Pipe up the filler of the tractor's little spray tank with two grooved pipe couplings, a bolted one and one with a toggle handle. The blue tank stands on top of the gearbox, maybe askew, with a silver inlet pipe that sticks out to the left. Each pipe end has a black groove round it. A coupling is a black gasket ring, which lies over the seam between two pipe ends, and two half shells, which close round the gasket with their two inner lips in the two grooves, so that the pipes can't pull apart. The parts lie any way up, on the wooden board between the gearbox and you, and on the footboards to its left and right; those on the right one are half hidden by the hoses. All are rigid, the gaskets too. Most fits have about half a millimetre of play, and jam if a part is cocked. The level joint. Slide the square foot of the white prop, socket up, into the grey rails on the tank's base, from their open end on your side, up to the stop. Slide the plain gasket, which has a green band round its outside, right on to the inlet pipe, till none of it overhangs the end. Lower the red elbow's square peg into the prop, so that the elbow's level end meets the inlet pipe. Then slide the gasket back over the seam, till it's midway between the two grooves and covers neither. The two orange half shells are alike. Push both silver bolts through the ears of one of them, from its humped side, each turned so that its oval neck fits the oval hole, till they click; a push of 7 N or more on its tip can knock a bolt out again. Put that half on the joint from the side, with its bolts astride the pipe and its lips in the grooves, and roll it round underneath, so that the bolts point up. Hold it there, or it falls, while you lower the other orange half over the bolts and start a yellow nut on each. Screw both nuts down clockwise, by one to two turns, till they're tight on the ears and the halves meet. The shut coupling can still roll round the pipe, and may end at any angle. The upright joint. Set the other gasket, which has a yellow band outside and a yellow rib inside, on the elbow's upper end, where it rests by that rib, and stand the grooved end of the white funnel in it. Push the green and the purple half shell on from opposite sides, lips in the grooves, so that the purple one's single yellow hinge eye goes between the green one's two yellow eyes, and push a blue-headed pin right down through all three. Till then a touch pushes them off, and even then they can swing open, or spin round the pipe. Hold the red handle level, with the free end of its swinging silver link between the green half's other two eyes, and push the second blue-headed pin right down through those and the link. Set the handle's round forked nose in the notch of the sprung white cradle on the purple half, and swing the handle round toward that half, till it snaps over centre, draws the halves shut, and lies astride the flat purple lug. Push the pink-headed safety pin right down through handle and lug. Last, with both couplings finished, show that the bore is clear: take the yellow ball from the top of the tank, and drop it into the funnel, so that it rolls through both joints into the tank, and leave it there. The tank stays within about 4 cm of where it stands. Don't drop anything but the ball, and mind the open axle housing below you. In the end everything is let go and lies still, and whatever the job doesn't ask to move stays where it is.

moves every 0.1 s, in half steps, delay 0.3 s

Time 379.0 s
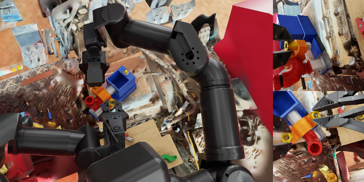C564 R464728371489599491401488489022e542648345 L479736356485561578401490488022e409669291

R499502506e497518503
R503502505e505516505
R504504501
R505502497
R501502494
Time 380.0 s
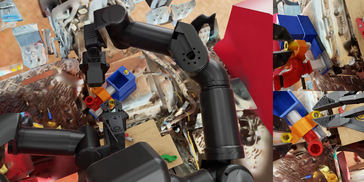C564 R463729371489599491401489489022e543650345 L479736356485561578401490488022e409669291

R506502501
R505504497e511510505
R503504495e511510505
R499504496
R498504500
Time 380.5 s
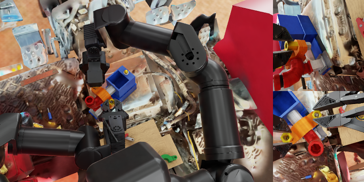C564 R463729371489599492401488489022e543651345 L479736356485561578401490488022e409669291

R498506501
R500508502
R500508500
R500508500
R500506500
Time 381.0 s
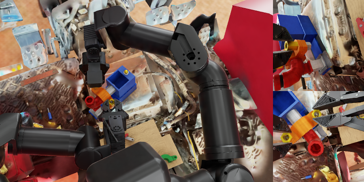C564 R463730371489599491401489489022e543653346 L479736356485561578401490488022e409669291

R500504500
hold
hold
hold
hold
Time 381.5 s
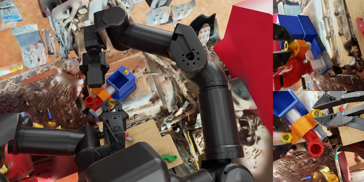C564 R463731371489599491401488489022e543653346 L479736356485561578401490488022e409669291

R500500500500500500514
hold
hold
R500500500500500500493
R500500500500500500490
R500500500500500500491
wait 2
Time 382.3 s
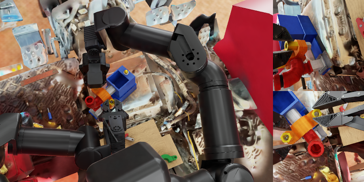C564 R463731371489599491401488489026e543653346 L479736356485561578401490488022e409669291

hold
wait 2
R500496498502512507500
R501494496507524514500
R505492495508528516500
R503494495506526516500
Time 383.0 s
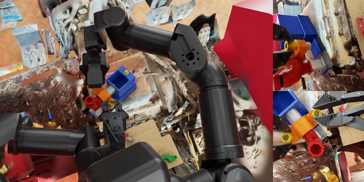C564 R462731372487599492401487493023e546652346 L479736356485561578401490488022e409669291

R503496495504526517500
R503496497506528518500
R503496497503526515500
R501496494499526514500
R501496496487548511500
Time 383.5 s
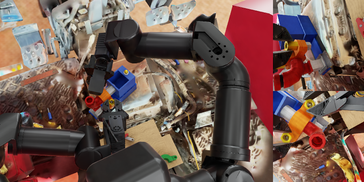C564 R463731372471596504406471518023e560648346 L479736356485561578401490488022e409669291

R501496496475570508500
R499498496472576506500
R499500494472576506500
R496498493474576506500
R496498493472576506500
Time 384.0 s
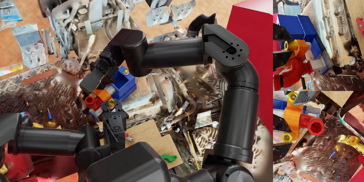C564 R464731372466594507431470566023e564650346 L479736356485561578401490488022e409669291

R493496494471576507500
R494498499471578507500
R493498496473566508500
R493500496476556506500
R494500499478554507500e488522499
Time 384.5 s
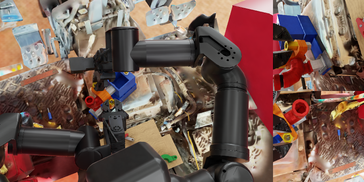C564 R464731371467594509495489599023e559657348 L479736356485561578401490488022e409669291

R496500501478554507500e504500501
R503500505476566505500
R503502503472576506500
R503504503470582505500
R506506501470580505500e550512498
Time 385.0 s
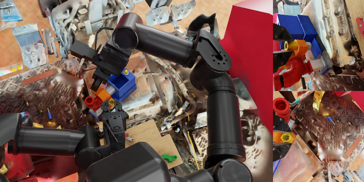C564 R462730371466594508546509588023e557665348 L479736356485561578401490488022e409669291

R504506501472578506500e548514495
R504504499472576506500
R504506493472576506500
R502504492471576507500
R500502490469576507500
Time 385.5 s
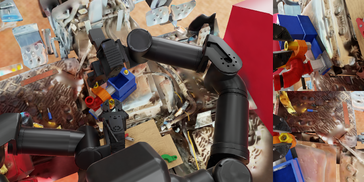C564 R462731372466594508591531528023e566670347 L479736356485561578401490488022e409669291

R500502490469576507500
R498502489471576507500
R497502489471576507500e465550493
R495500488469576507500e449556492
R491502486469576509500
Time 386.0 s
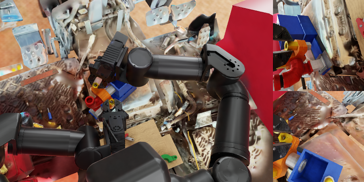C564 R463731373466594508581534451023e566677346 L479736356485561578401490488022e409669291

R492500490471576507500
R493498494471576507500
R495496497483544504500
R494496499495510503500
Re499508498
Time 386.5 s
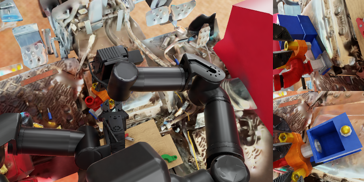C564 R464732371467594507524516404023e555685345 L479736356485561578401490488022e409669291

hold
hold
hold
hold
hold
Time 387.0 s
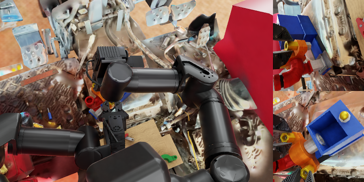C564 R463732371466594507520514403023e551686344 L479736356485561578401490488022e409669291

hold
hold
hold
R500502500500500500509
R500502500500500500508
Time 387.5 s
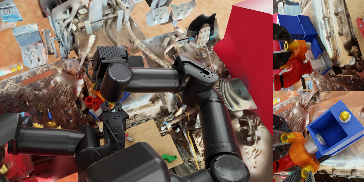C564 R463731371466594507520515403023e551686344 L479736356485561578401490488022e409669291

R500502500500500500506
hold
hold
hold
hold
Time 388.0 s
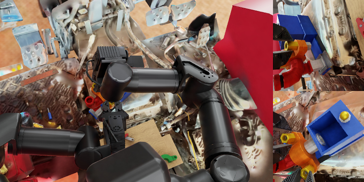C564 R463731371466594507520514403030e552686344 L479736356485561578401490488022e409669291

R498500500504490499500
R497500497509478498500
R500500498520452495500
R502500500526428494500
R508500502529422493500
R510500502531424493500
R506500501531422493500
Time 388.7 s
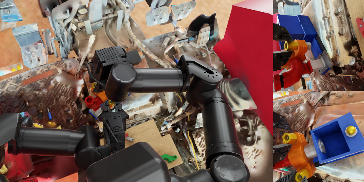C564 R461731370466594507552525418030e557685345 L479736356485561578401490488022e409669291

R505500503529422493500
R506500510529424493500
R506500510528424494500
R506500510528424494500
R506498510531424493500
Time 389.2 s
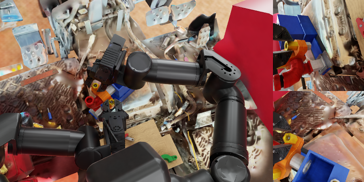C564 R462732369466594507592535483030e567680346 L479736356485561578401490488022e409669291

R502496507531424493500
R501496506529424493500
R501496506529424493500
R501494506528424494500
R500492502515456497492e475466502
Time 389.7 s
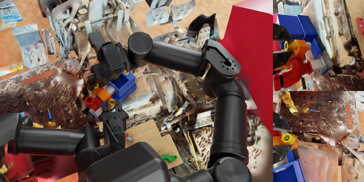C564 R463732370466594507578524557030e563672347 L479736356485561578401490488022e409669291

R496488499504490501492e494478501
R501496504502500499494
hold
hold
hold
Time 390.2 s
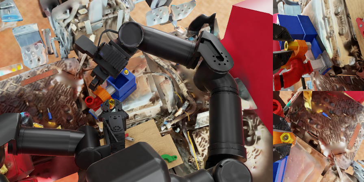C564 R462732371466594507555514582024e557666348 L479736356485561578401490488022e409669291

hold
R500500500489534503500
R500500500476568505500
R506508499470578505500
R505510495470576505500
R504508493469576507500
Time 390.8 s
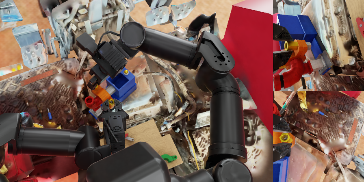C564 R462730372466594508574521564024e560668348 L479736356485561578401490488022e409669291

R502506492471576507500e528522494
R500506492472576506500e515522496
R500504492472576506500
R498502489469576507500
R497502489469576507500
